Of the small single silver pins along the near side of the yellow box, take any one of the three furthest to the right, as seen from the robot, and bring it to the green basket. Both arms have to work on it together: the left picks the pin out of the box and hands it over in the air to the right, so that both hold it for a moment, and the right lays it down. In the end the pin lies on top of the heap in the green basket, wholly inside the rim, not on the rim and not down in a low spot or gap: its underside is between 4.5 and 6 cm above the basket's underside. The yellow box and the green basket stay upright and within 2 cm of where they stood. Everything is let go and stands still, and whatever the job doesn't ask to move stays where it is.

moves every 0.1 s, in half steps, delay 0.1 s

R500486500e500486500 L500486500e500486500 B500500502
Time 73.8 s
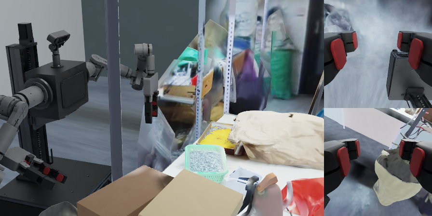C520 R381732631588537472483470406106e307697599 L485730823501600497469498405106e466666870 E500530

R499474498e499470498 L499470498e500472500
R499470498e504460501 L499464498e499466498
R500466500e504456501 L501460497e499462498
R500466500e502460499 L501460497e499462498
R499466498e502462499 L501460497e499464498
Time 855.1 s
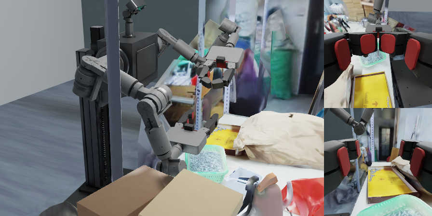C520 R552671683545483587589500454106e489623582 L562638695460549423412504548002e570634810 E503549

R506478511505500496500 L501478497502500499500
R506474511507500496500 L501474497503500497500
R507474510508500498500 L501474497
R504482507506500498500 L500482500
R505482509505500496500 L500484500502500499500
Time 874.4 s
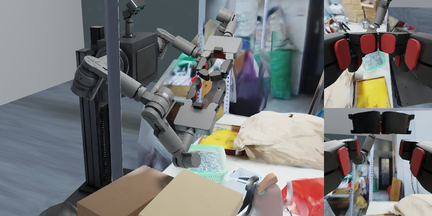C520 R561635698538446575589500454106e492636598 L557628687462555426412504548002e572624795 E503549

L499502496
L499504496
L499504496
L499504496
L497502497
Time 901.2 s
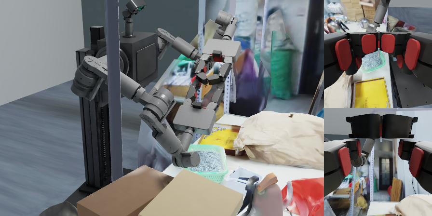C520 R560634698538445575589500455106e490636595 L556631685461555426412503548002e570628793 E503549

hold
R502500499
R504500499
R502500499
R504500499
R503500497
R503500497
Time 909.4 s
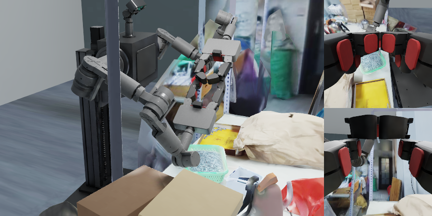C520 R560633696538446575589500454106e490634593 L555630684461554425413504548002e570627793 E503549

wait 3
R497498499500500500460
R497498499500500500460
R499496496500500500460
R497498499500500500460
R499498498500500500496
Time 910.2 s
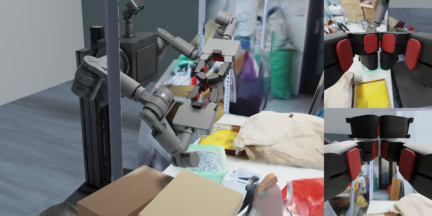C520 R560634696538446575589500454007e490634592 L555630684461554425413504548002e570627793 E503549

R499498498500500500493
hold
hold
hold
hold
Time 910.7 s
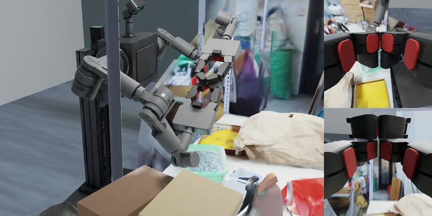C520 R560634695538446575589500454002e490634592 L555630684461554425413504548002e570627793 E503549

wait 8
L502500499502500499540
L502500499502500499540
L503502501500500500540
L500500500500500500540
L500500500500500500540
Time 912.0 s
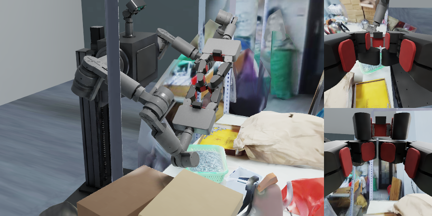C520 R560634695538447575589500454001e490634592 L555630684461554425412504548075e570627793 E503549

L500500500500500500530
L498500501500500500519
L500500500500500500508
hold
hold
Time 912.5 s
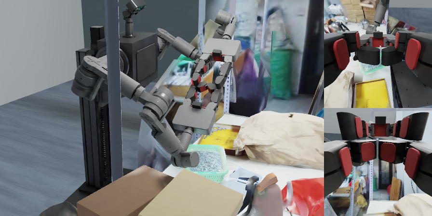C520 R560634695538447575589500454001e490634592 L555630684461554425412504548104e570626792 E503549

hold
L496488495
L495478491
L494474489
L494472489
L494470487
L495480491
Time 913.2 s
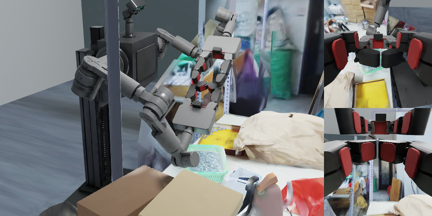C520 R560633695538446575589500454001e490634592 L555626682462555426412504548106e571622791 E503549

L501480502
L506476511
L506472513
L506472513
L506472513
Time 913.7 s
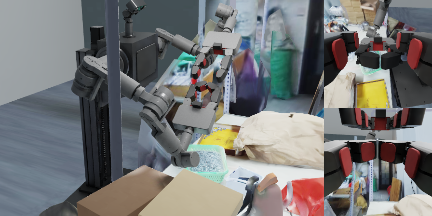C520 R560633695538446575589500454001e490634592 L556620684462555426412504548106e572618791 E503549

L505478509
L503478510
L504476511
L506474513
L506472513
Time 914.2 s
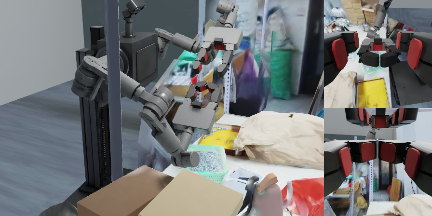C520 R560633695538446575589500454001e490634592 L558615688462555426412503548106e573613793 E503549

L506472513
L505478509
L501488504
L500496500
hold
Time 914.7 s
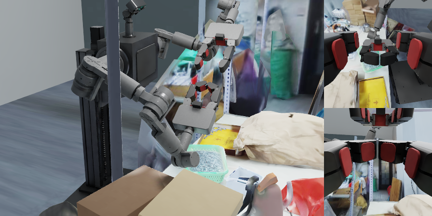C520 R560633695538446575589500454001e490634592 L559612690462555426412503548106e574609794 E503549

L497496499
L497496499
L499496498
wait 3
R497502503499500498500e500500500
R490504516491498492500e504490499
R479506532482498485500e509476495
R467512546474498477500e513462494
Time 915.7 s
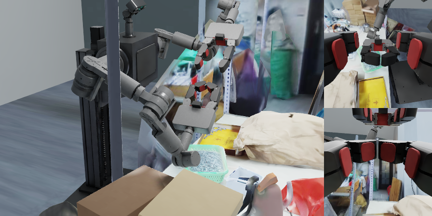C520 R558633698535448578589492455001e491631592 L559611690462555426412503548106e574609794 E503549

R454520554464496467500e514452491
R445532559458494459500e514440491
R439546557453492450500e514432491
R434560548448490443500e512424492
R431578535444488436500e510416491
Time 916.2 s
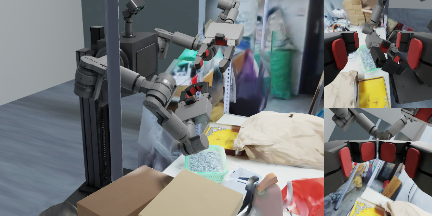C520 R543643712514472595578444472001e494616590 L559611690462555426412503548106e574609794 E503549

R435592514443486428500e505410494
R443602493443482420500e501408497
R457610470442478416500e495404497
R472612444443474413500e487404500
R491610419443470413500e482404502
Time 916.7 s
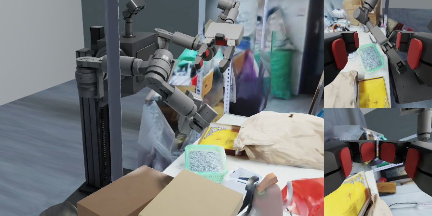C520 R529670708494522597518404522001e494593589 L559611690462555426412503548106e574609794 E503549

R510600398445466413500e478406505
R529586381447462414500e473410507
R545568370449460418500e469416508
R554548367451460425500e465420509
R564528371453460431500e463428510
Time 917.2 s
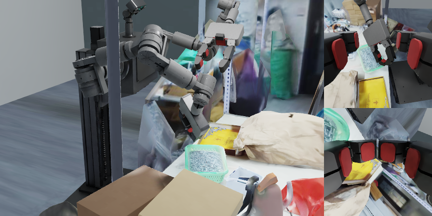C520 R537691678499567574440440553001e487571591 L559611690462555426412503548106e574609794 E503549

R566510378455460439500e463436510
R565496389460464446500e466446511
R559486403467468456500e470454510
R549484423473474467500e475466508
R535486445479482475500e481476506
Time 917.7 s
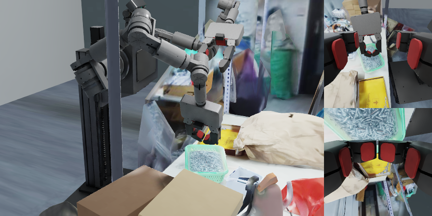C520 R553691650515586550409492541001e480558593 L559611690462555426412503548106e574609794 E503549

R521488468489490485500e486484502
R506496487496496495500e496494501
hold
hold
hold
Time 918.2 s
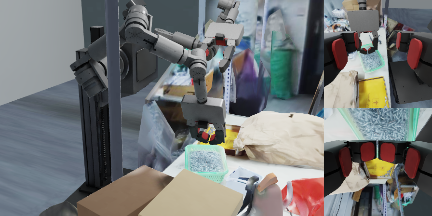C520 R555690646518587546407500536001e478555593 L559611690462555426412503548106e574609794 E503549

hold
R501512502
R501522502
R499526503
R499526503
R498524501
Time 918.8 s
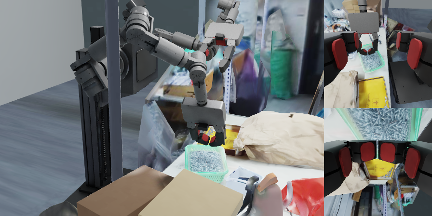C520 R556694647518587546407500536001e479557593 L559611690462555426412503548106e574609794 E503549

R498520501498498501500
R498518501
R499516503
R501514502
R501514502
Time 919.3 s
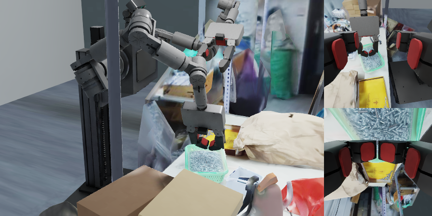C520 R555699647518587546407500536001e481559593 L559611690462555426412503548106e574609794 E503549

R498514501
R498512501
R500510500
R500510500
R500508500
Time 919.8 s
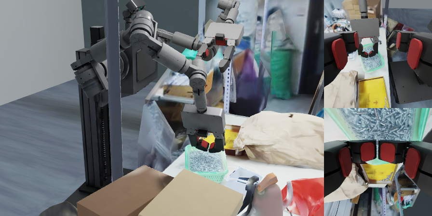C520 R555701647518587546407500536001e482560593 L559611690462555426412503548106e574609794 E503549

R500506500
R498506501
R500506500
R500506500
R500506500
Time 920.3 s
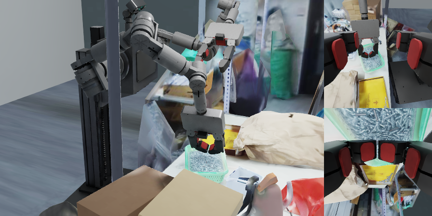C520 R555703648518587546407500536001e483561593 L559611690462555426412503548106e574609794 E503549

R500504500
R498504501
R499506503
R501506502
R500506500
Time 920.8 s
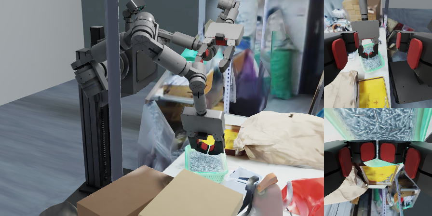C520 R555704648518587546407500536001e483562593 L559611690462555426412503548106e574609794 E503549

R500504500
R500504500
R500506500
R500506500
hold
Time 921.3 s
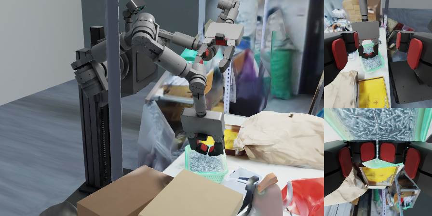C520 R555706648518587546407500536001e484563593 L559611690462555426412503548106e574609794 E503549

hold
hold
hold
R500498500500500500540
R500496500500500500540
R500494500500500500540
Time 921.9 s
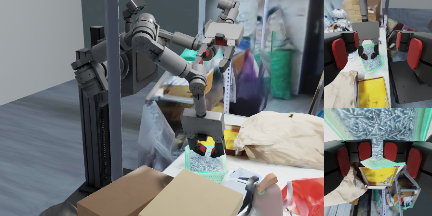C520 R555705647518587546407500536046e484563593 L559611690462555426412503548106e574609794 E503549

R500500500500500500540
R500500500500500500540 B500500500
R502498499500500500540
R496500501500500500533
R496500501500500500522
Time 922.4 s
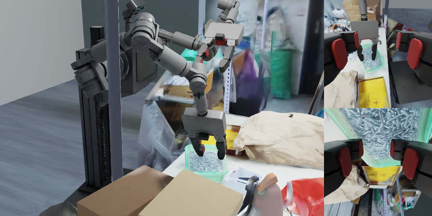C520 R557704647520587545407502536088e483562593 L559611690461555426412503548106e574609794 E503549

R498500501500500500514
R496502501501500502512
R496502501501500502512
R496502501500498500510
R496502501500500500510
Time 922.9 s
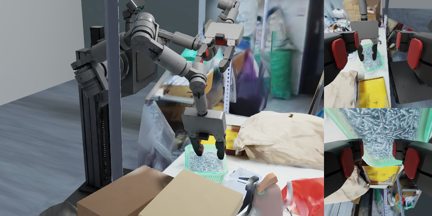C520 R557704647519587546407502537092e483562593 L559611690461555426412503548106e574609794 E503549

R496502501500500500510
R496500501500498500510
R496500501501498502510
R496502501501500502510
R496502499500500500508
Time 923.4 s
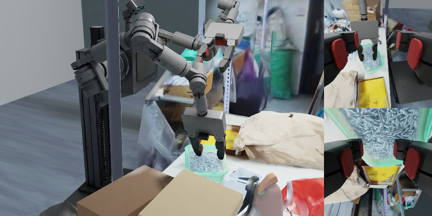C520 R557704647519587546407501537096e483562592 L559611690461555426412503548106e574609794 E503549

R498502501500500500507
R498502501500500500507
R496500501498500501507
R496492501500500500507
R498482501500498500507
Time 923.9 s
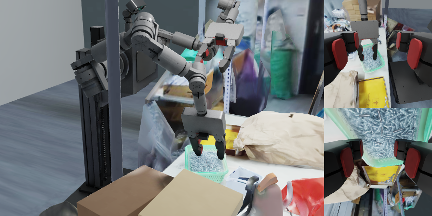C520 R556704647519587545407501537102e482561593 L559611690461555426412503548106e574609794 E503549

R497474499
R497472497
R499470496
R499476496
R498478492
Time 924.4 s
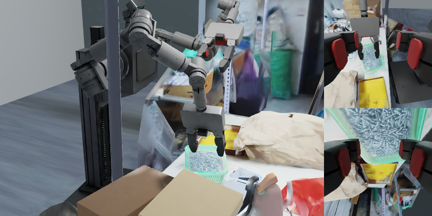C520 R555699646518587545406501535106e480558593 L559611690461555426412503548106e574609794 E503549

R494476489
R496474487
R496474487
R494474487
R496480489
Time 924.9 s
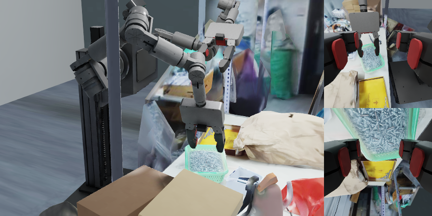C520 R553692644518587546406501535106e477555592 L559611690461555426412503548106e574609794 E503549

R496480489
R494476487
R496474487
R496474487
R496474487
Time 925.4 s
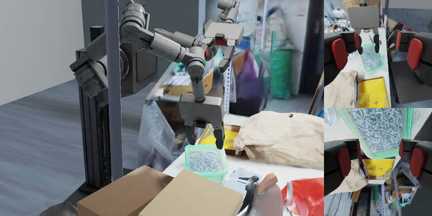C520 R552687641517587545406501535106e474553591 L559611690461555426412503548106e574609794 E503549

R496478489
R494478489
R494476487
R496474487
R496478489
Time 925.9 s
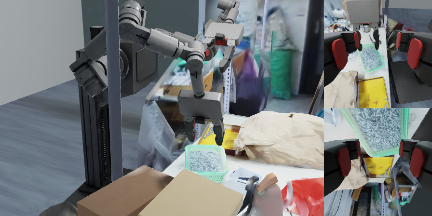C520 R551681637517587545406501535106e471551590 L559611690461555426412503548106e574609794 E503549

R498488492
hold
hold
hold
hold
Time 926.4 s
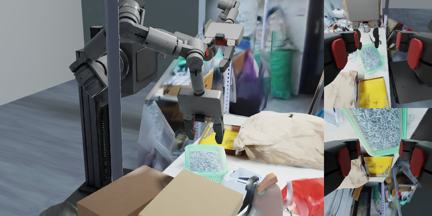C520 R550679636517587545406500535106e470550589 L559611690461555426412503548106e574609794 E503549

hold
hold
hold
hold
hold
